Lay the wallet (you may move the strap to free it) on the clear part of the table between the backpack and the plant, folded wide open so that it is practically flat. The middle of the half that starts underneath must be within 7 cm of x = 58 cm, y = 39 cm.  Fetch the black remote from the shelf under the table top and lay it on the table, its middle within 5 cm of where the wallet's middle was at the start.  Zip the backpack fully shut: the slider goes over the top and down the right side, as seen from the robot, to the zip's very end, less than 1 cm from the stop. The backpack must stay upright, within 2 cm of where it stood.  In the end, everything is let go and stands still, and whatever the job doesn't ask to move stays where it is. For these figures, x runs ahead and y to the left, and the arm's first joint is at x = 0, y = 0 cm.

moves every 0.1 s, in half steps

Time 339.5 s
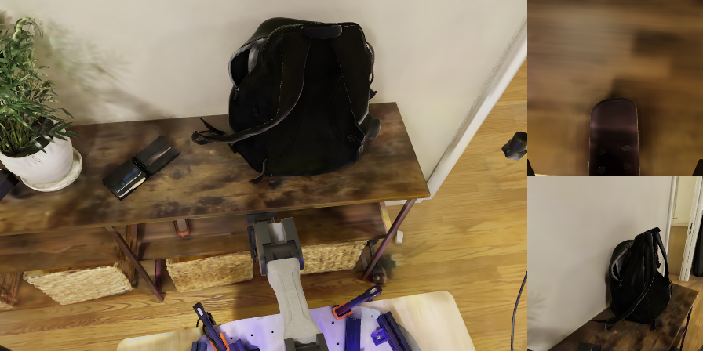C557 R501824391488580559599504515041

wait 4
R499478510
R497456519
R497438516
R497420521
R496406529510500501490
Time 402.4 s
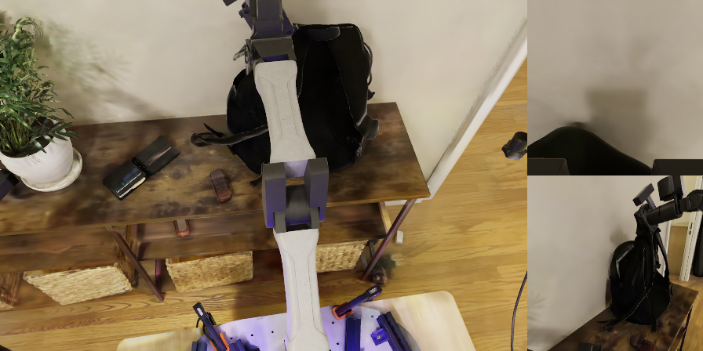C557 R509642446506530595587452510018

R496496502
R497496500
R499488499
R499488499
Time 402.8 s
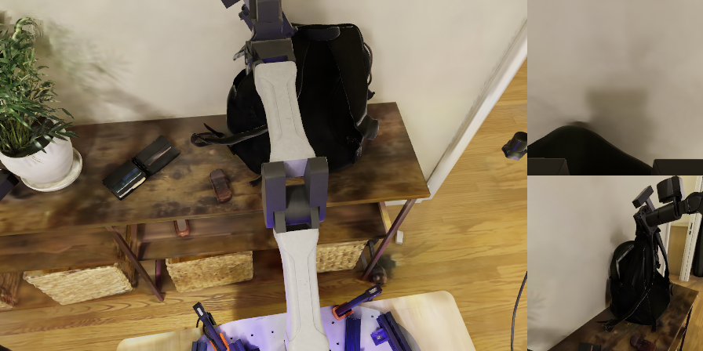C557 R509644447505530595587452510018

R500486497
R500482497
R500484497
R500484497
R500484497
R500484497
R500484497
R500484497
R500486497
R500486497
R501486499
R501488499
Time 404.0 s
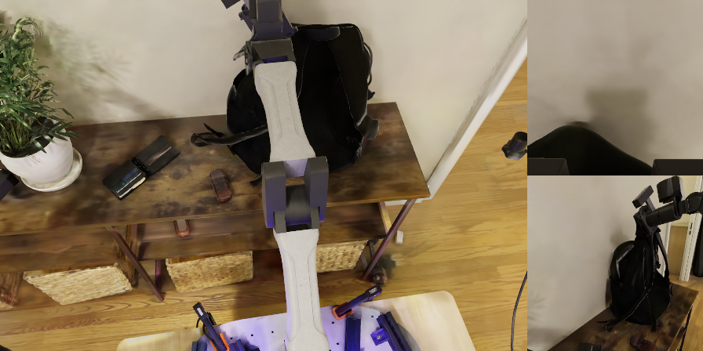C557 R509644447505530595587452510018

R501490499
R499494499
hold
hold
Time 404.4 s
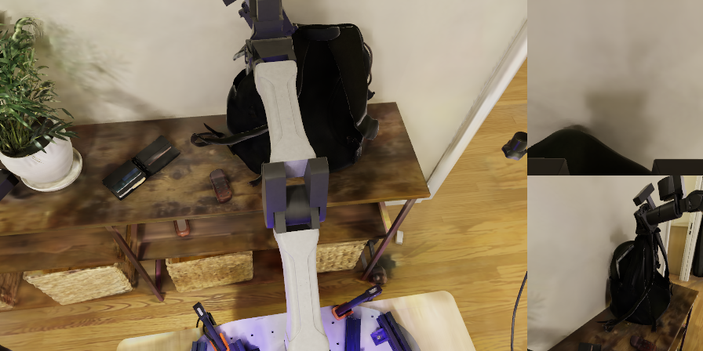C557 R509642447505528596587452510018

R503506500
R500508500
R500508500
R500508500
R500506500
R500506500499500501482
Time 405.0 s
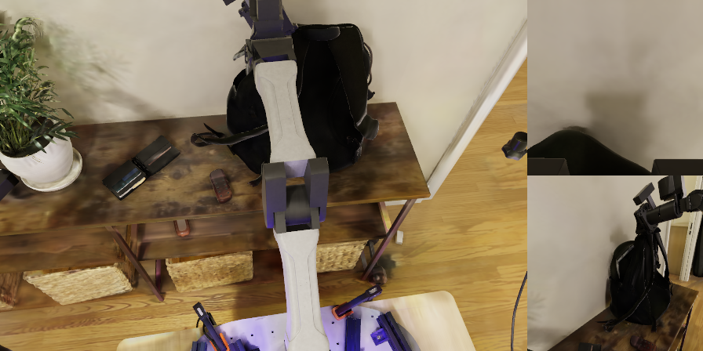C557 R509641447505528596587452509018

R500506500497500500482
R500510500497500500494
R500508500
R500510503
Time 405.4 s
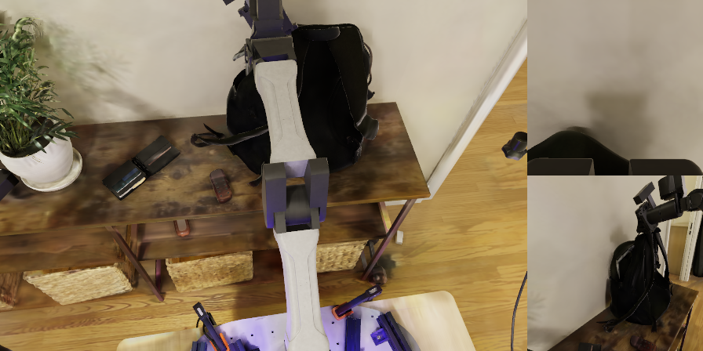C557 R509641446505528596587452510002

R500508503
R499508501
R499508501
R500508503
R501508501
R500508503
R500508503
R500508503
R501506501
R500506503
R500506503
R500506503
R500506503
R500506503
R500506503
R501506501
R501506501
R500506503
R500506503
R500506503
R501506501
R499504501
R500506503
R499504501
R501504501
R500504500
R504502501504508514498
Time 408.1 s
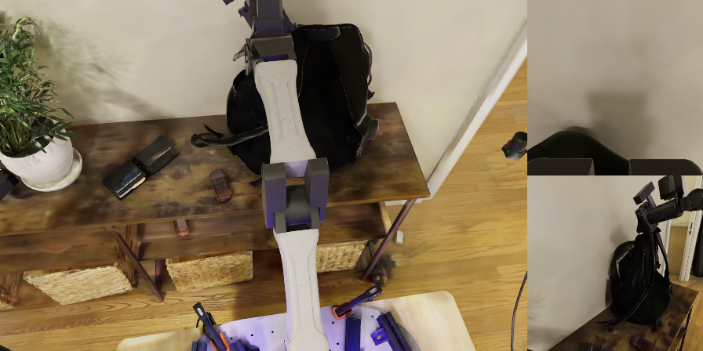C557 R509641446504529596587452510002

R509500502504514528498
R513498501508520539498
R514496502510522546498
R521496503508520548498
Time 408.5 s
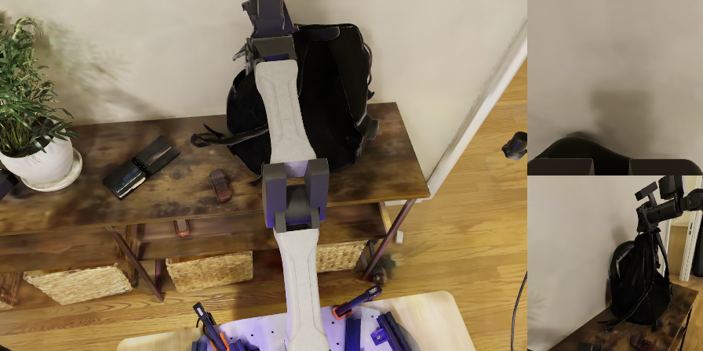C557 R510640447508527596594467501002

R529496504508516548498
R534494504508512545498
R540494504508510542498
R545494503506508538498
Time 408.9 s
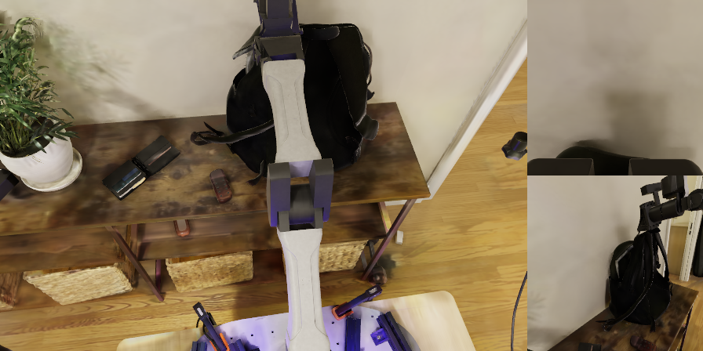C557 R513640448509524597599487494002

R548496503506506532498
R548498500503504527498
R548500500503500524498
R547502499501500523498
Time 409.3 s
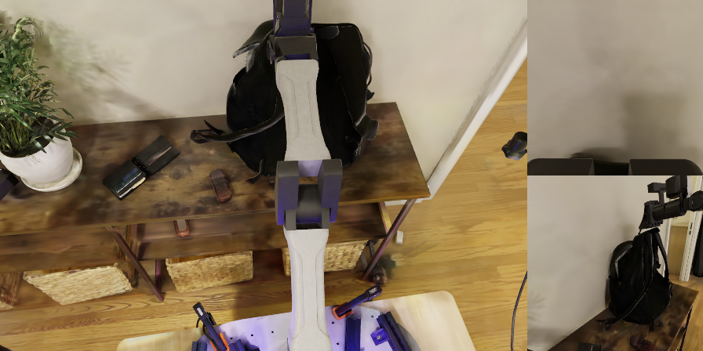C557 R518638449508520598600500492002

R545504498500498521498
R544506496497498521498
R542508495498498520498
R544510496498498520498
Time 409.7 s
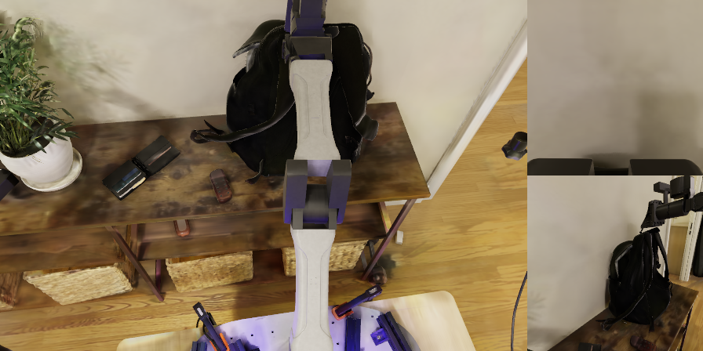C557 R523638450504519598599511494002

R547510499498500520498
R545512498498498520498
R547514499498498520498
R548514500498500520498
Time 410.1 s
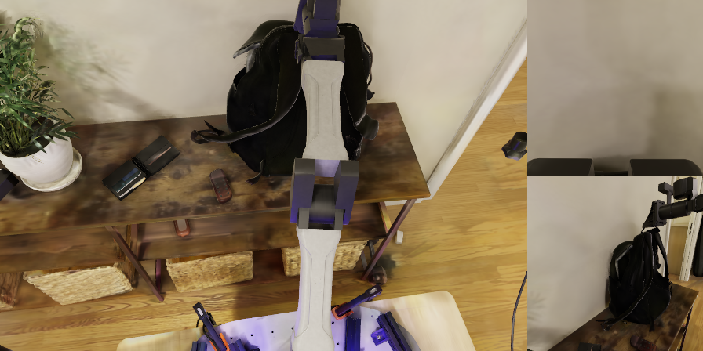C557 R526638450500517598598520496002

R554514503501500520498
R558516504501502520498
R558516504501502520498
R551518503501502517498
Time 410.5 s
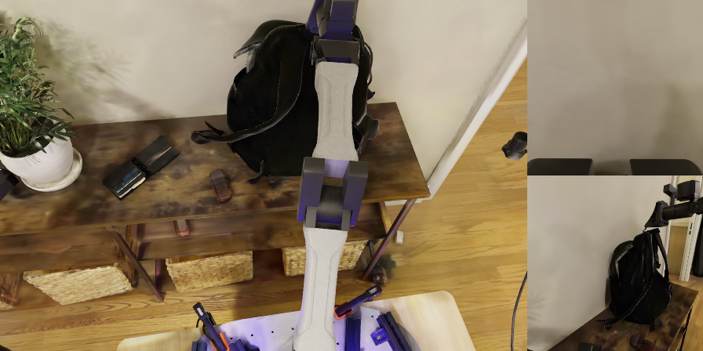C557 R532638451498515599596529497002

R543518503499500516498
R538516502501500514498
R536516502499500513498
R533516503499500513498
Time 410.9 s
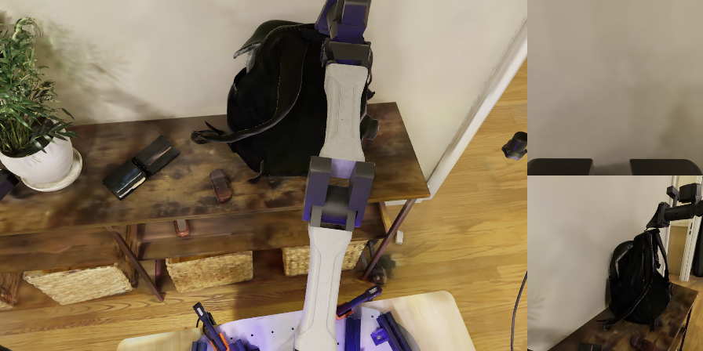C557 R536638452497513599594534498002

R533516503501502511498
R528516501499502510498
R521514500499500507498
R518514500
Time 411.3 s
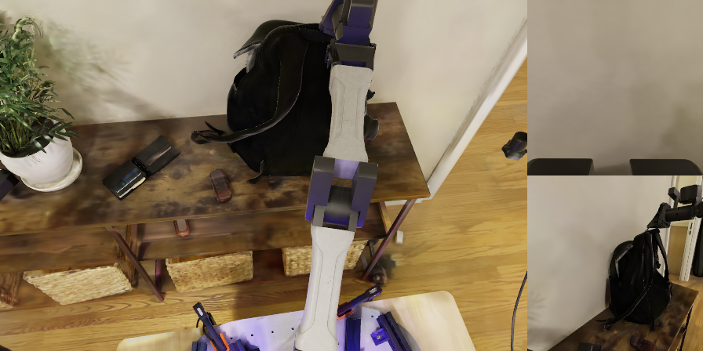C557 R538639452497513599592539498002

R517514499
R517514499
R517514499
R514512499
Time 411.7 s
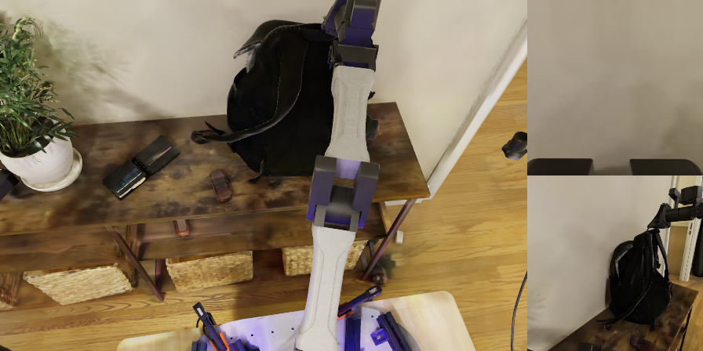C557 R540639452497512599592539498002

R508510500
R504510498
R503510497
R504510498
R503510497
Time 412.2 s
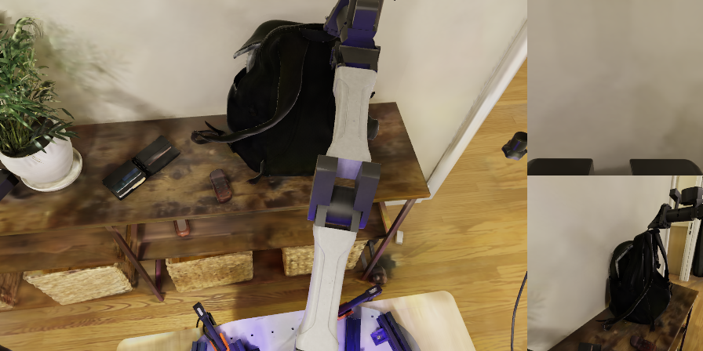C557 R540640453497511599592540498002

R497508497
R499508499
R497508497
R497506497
R497506497
R497506497
R497506497
R497506497
R497506497
R497506497
R497506497
R499506499
R499506499
R499506499
R499504499
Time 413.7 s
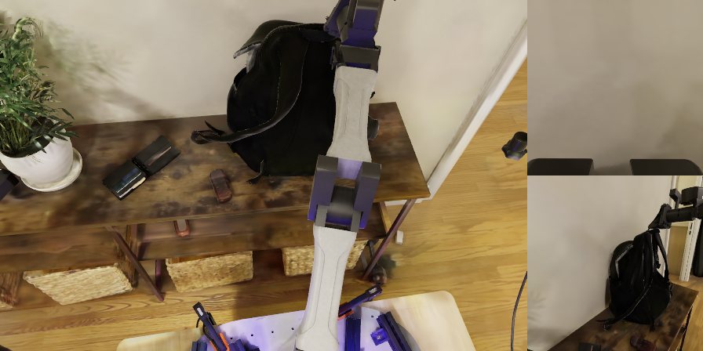C557 R541640452497512599592540498002

R497504500
hold
R506502503503500500498
R512502505506498500498
R519500506507496501498
R525500509510496501498
R530502511511498502498
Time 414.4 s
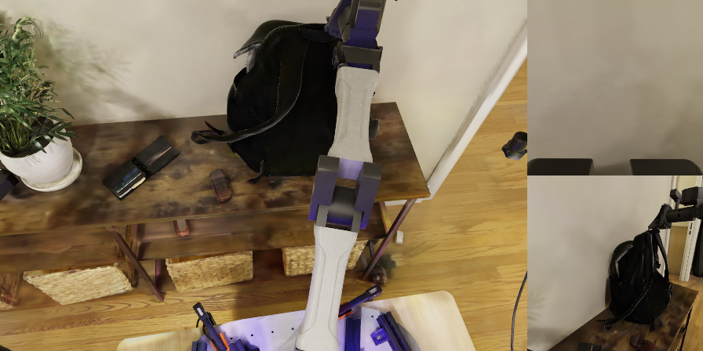C557 R541640452495512599591541499002

R535502512513500501498
R536500514514500502498
R536500514514500502498
R538500515516500503498
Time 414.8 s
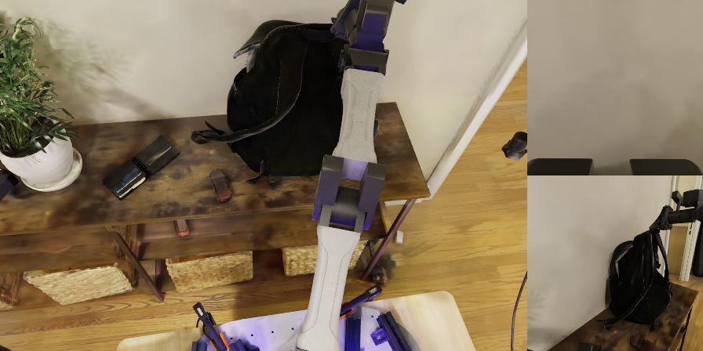C557 R544641452495511599591542500002

R538500515516502503498
R533498514516502506498
R530498514516502509498
R538502515516502509498
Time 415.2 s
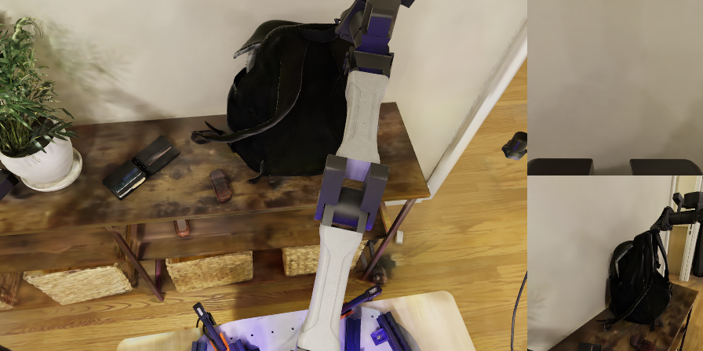C557 R546642453494510599589545501002

R542504516516504512498
R548508516516506512498
R552512517516508512498
R558516520516510512498
